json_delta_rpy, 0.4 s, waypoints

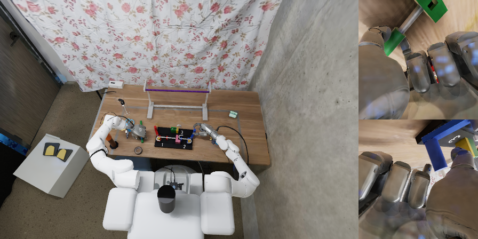R 510 -133 65, 2 71 -71, -100 4 0, 42, tips -65 -135 237, -61 -187 238, -29 -143 139, -8 -144 135, 11 -149 126. L 443 285 13, 17 4 -98, 25 -97 0, 15, tips -61 154 218, -61 180 220, -33 154 124, -12 156 120, 8 162 113. Camera -193 -43 1420, 51 2 -86, 5 -100 0

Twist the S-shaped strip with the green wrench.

{"right": {"position": {"x": -0.8, "y": -27.9, "z": 29.0}, "rotation": {"roll": 1.1, "pitch": -0.2, "yaw": -1.3}, "grip": 0.47, "thumb": {"thumb_x": 0.5, "thumb_y": -0.9, "thumb_z": -0.1}, "index": {"index_x": 0.3, "index_y": 0.8, "index_z": -0.1}, "ring": {"ring_x": 0.0, "ring_y": -0.1, "ring_z": -0.1}}, "left": {"position": {"x": -0.4, "y": 0.0, "z": 6.0}, "grip": 0.00, "thumb": {"thumb_x": -0.2, "thumb_y": -0.6, "thumb_z": 0.2}, "index": {"index_x": 0.2, "index_y": -0.4, "index_z": -0.1}}}
